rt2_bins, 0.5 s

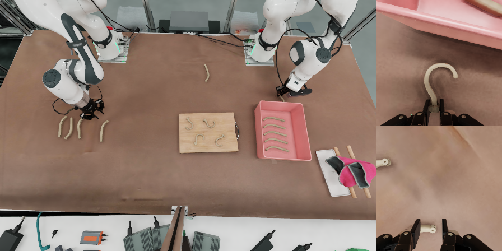R 490 -486 61, 1 -1 -100, -77 64 -1, 35. L 317 604 23, 0 0 -100, 17 -99 0, 17. Camera 839 27 932, -32 0 -95, -1 100 0

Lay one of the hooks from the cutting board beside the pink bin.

0 156 77 128 128 127 77 153 128 128 128 128 128 128 255
